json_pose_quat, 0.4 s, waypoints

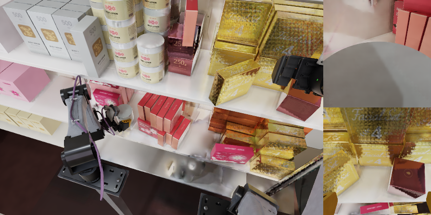R 275 -269 204, 85 -2 -53, -2 -100 1, 93. L 388 321 -338, 80 -58 -16, -59 -81 -1, 90. Camera -140 -46 498, 59 18 -78, 29 -96 0
{"right": {"position": [0.275, -0.269, 0.204], "rotation": [0.009, 0.875, -0.006, 0.485], "gripper": 0.093}, "left": {"position": [0.388, 0.321, -0.338], "rotation": [0.195, 0.722, -0.239, 0.618], "gripper": 0.090}}

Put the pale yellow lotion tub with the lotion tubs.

{"right": {"rotation": [0.009, 0.874, -0.006, 0.485]}, "left": {"position": [0.311, 0.344, -0.284], "rotation": [0.171, 0.737, -0.194, 0.625], "gripper": 0.070}}
